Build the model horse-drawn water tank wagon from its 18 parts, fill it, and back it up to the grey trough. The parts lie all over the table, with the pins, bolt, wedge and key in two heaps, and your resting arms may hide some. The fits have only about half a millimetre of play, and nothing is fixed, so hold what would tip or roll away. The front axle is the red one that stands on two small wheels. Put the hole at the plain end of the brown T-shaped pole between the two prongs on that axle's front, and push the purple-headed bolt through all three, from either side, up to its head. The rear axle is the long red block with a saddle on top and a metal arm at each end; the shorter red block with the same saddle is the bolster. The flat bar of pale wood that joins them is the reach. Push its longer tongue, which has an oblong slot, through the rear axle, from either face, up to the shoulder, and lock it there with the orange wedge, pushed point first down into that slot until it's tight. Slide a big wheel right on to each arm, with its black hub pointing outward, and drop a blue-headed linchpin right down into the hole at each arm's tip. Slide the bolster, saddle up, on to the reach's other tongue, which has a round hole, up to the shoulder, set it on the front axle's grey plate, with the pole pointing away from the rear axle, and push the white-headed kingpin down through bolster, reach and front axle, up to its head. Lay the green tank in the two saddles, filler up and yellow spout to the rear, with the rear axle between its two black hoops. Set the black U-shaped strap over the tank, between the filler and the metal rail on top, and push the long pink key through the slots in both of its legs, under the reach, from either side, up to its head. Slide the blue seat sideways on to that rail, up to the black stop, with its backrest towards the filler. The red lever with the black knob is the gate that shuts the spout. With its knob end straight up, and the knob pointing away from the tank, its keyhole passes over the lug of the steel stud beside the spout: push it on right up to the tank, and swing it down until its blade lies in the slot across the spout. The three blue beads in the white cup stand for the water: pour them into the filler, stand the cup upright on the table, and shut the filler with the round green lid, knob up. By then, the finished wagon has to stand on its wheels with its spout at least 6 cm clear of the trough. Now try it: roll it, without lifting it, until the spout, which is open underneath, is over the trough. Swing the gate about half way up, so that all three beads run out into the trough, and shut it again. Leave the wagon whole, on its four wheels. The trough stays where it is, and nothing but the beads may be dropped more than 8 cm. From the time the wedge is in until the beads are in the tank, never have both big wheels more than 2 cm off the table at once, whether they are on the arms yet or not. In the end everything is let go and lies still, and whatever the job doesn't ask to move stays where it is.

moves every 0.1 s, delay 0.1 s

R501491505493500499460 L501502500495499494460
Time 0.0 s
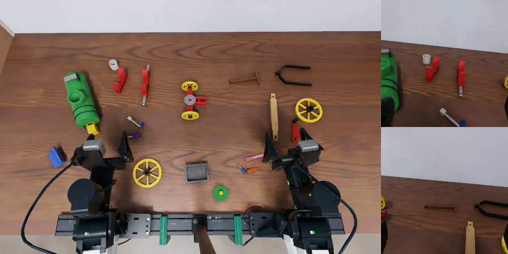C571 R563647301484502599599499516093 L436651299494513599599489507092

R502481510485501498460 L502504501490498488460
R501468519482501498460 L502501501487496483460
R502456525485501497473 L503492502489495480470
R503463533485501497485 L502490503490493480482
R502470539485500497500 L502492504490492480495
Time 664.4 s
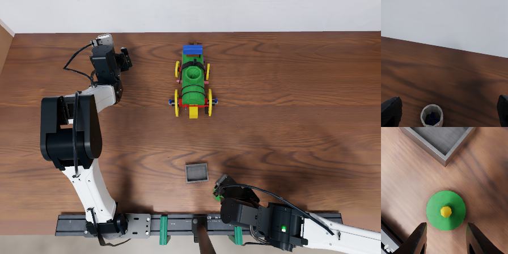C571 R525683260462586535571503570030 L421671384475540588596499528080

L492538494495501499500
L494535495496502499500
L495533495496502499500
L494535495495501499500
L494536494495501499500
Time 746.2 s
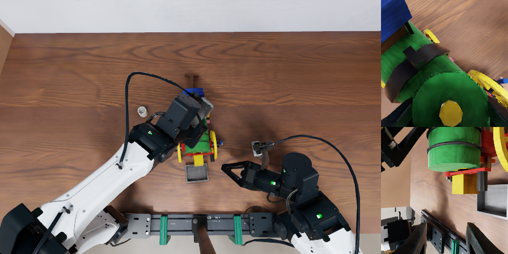C571 R521656276417540538545589504030 L499657312536579550578504438052

L499502485
L499502485
L498501487
L498502489
L498501490
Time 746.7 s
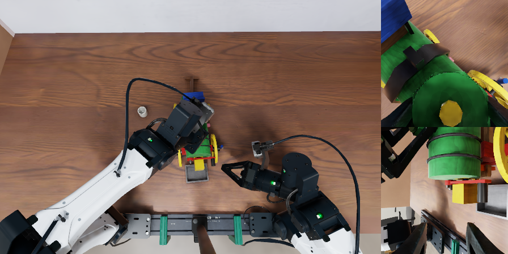C571 R521656276417540538545589504030 L499657309536579550579504438052

L498501491
L498501492
L498501493
L498501493
L498501494
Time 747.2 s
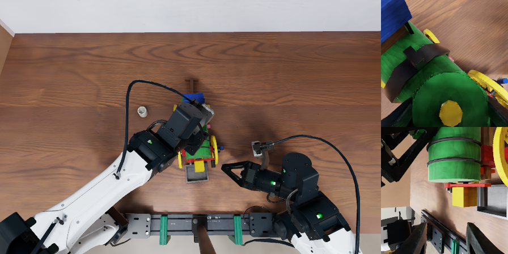C571 R521656276417540538545589504030 L499657307536579550578504438052

L498501496
L499501498
hold
hold
R498505502500499500495
R496510503500499500495
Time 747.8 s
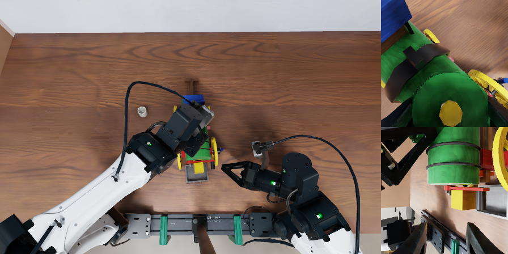C571 R521656276417540538545589504028 L499657307536579550578504438052

R495513503
R495513502
R496511502
R496511503499500500500
R496511502
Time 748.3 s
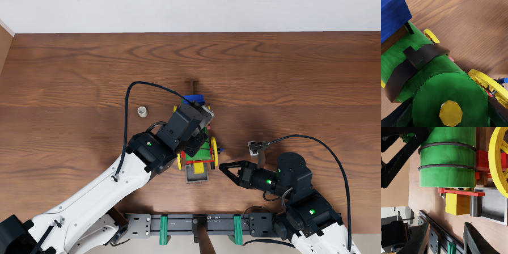C571 R519660277416539538544589505026 L499657306536579549578504437052

R496511502499499500500
R497508501
R498505501
R498502500
R498501500
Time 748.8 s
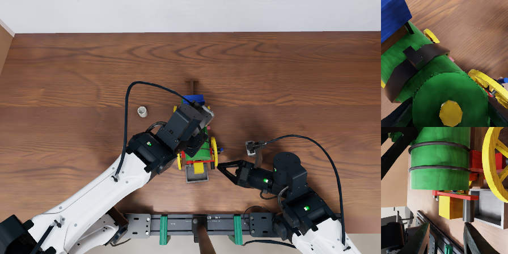C571 R519663278416540537545589505026 L499657306536579549578504437052

hold
hold
hold
hold
hold
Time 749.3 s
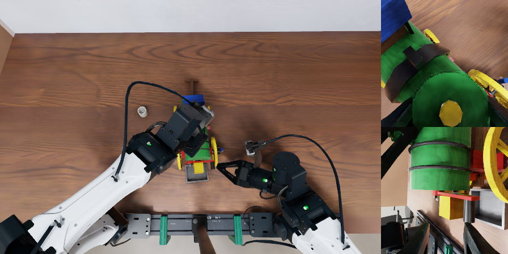C571 R518663278416540537544589505026 L499657306536579549578504437052

hold
R499507501
R498513501
R498517500
R499516500
R499512501
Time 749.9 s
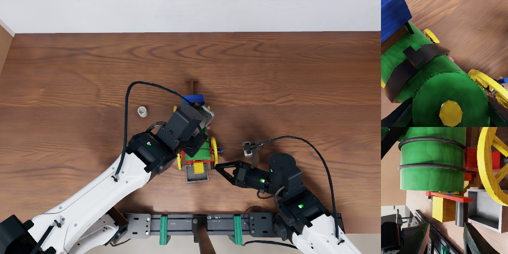C571 R517667278415539536544590506026 L499657306536579549578504437052

R499510501
R500508501
R500506501
R500504501
R500502501
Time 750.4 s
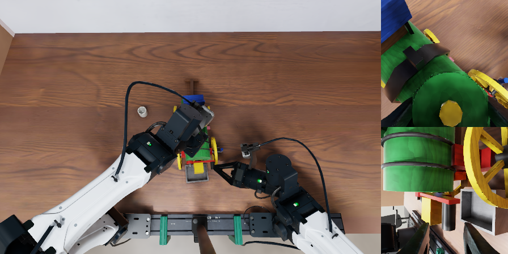C571 R517670278415540536544590505026 L499657306536579549578504437052

R501502501
hold
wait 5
R500499501
R499500501
R498500502
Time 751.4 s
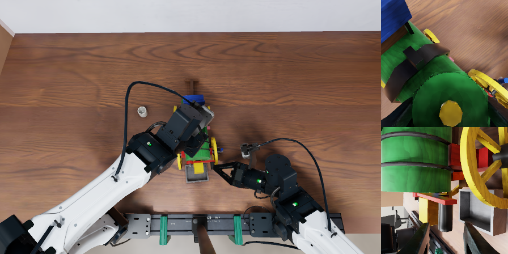C571 R517671278416540537544589505026 L499657306536579549578504437052

R497502501
R496503500
R496503500
R496503500
R496503500
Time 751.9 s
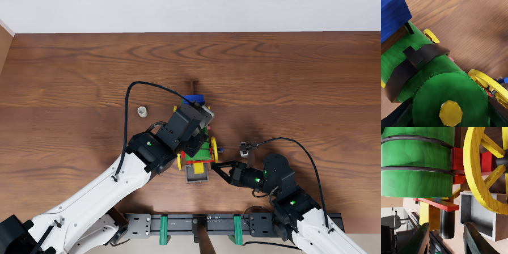C571 R515671279416539537544589506026 L499657306536579549578504437052

R496503500
R496503500
R497503500
R497503500
R497502500
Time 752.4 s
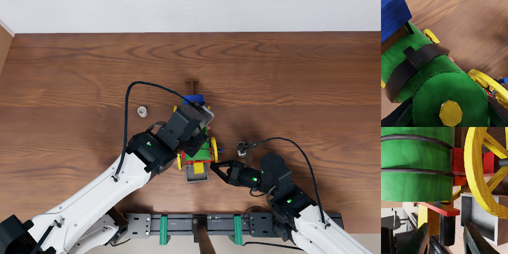C571 R514672280416539537544589506026 L499657306536579549578504437052

R497502500
R498502500
R498501500
R498501499
R498500499
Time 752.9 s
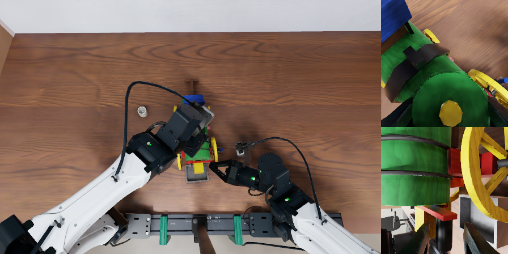C571 R514673280416541537545589504026 L499657306536579549578504437052

hold
R498500499
hold
hold
R499501500
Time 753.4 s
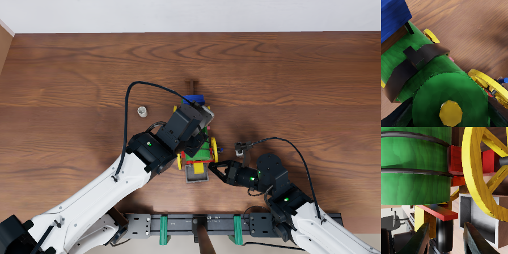C571 R513673280416541536545589504026 L499657306536579549578504437052

hold
R499501500
hold
R499501501
hold
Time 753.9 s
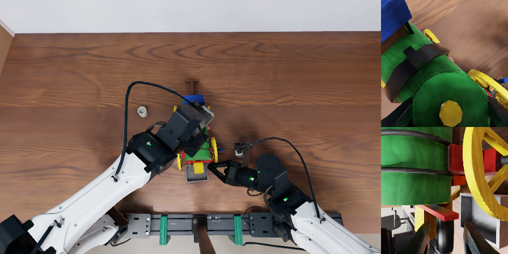C571 R513673280416540536545589505026 L499657306536579549578504437052

hold
hold
hold
R499500500
hold
hold
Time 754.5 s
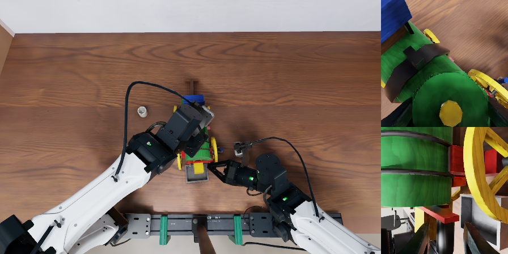C571 R512673280416540536545589505026 L499657306536579549578504437052

R500500500
R499499500
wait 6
R499498501
R499498501
R500498501
R500498501
R500498501
R500498501
R500498501
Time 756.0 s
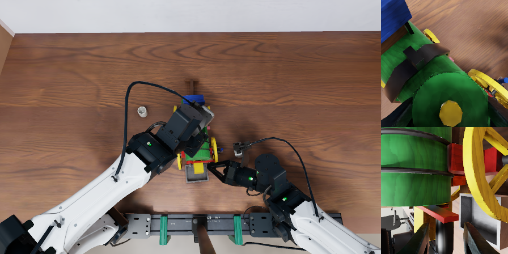C571 R512674279416541535545589504026 L499657306536579549578504437052

R499497502
R499497502
R499497501
R499497501
R499497501
R499498501
hold
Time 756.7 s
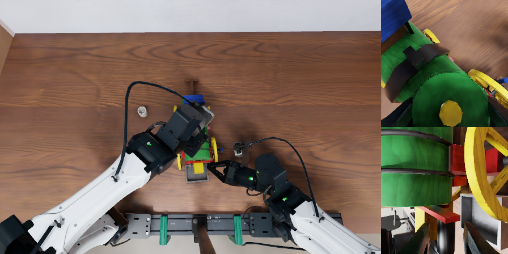C571 R512673280416540536545589504026 L499657306536579549578504437052

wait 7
R500499500
R499499500
R499498500
R499497499
R499495500500501499500
R499490501501501497500
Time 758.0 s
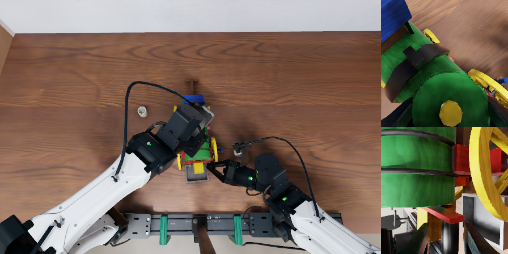C571 R512672279416541535545589504026 L499657306536579549578504437052

R499487502501501495500
R497482503503501493500
R496480503504500492500
R495478503505500491500
R494479504506501490500
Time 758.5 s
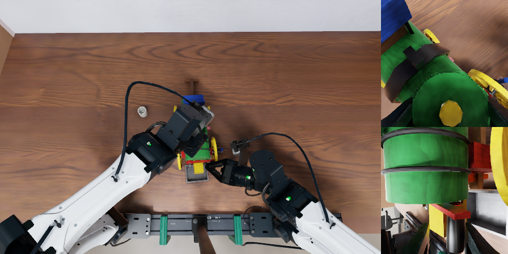C571 R510667278421551534555584502026 L499657306536579549578504437052

R493480504506501490500
R493483505506502490500
R495489505505502491500
R497494505504502492500
R500499505503502495500
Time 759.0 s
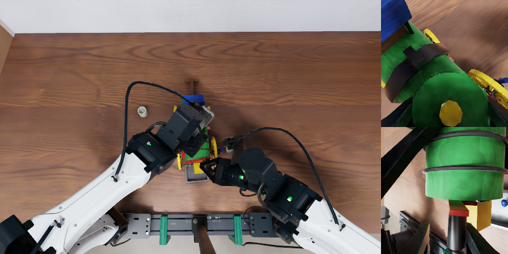C571 R507660278427558535564577506026 L499657306536579549578504437052

R501501504502501497500
R502502503
R502502502
R501502502
R501502502
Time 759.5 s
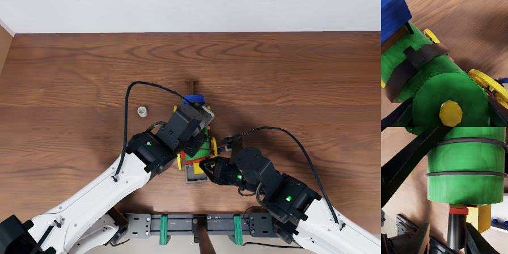C571 R507660279428559537565576506026 L499657306536579549578504437052

R501501501
R501500501
hold
hold
hold
